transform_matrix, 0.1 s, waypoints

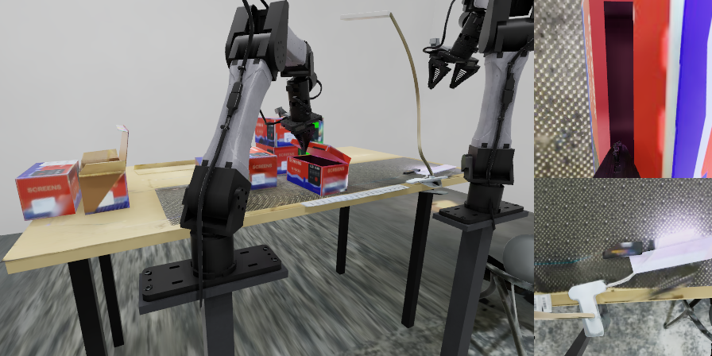R 276 -484 302, 46 -1 -89, -1 -100 1, 94. L 353 -41 123, 19 -24 -95, 6 -97 25, 0. Camera -389 383 254, 89 -37 -26, -38 -92 0
right matrix: 0.889 -0.008 0.457 0.276 -0.005 -1.000 -0.008 -0.484 0.457 0.005 -0.889 0.302; gripper: 0.094
left matrix: 0.979 0.058 0.195 0.353 0.104 -0.966 -0.237 -0.041 0.174 0.252 -0.952 0.123; gripper: 0.000

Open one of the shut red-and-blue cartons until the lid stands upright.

left matrix: 0.964 0.025 0.265 0.361 0.129 -0.915 -0.383 -0.114 0.233 0.404 -0.885 0.163
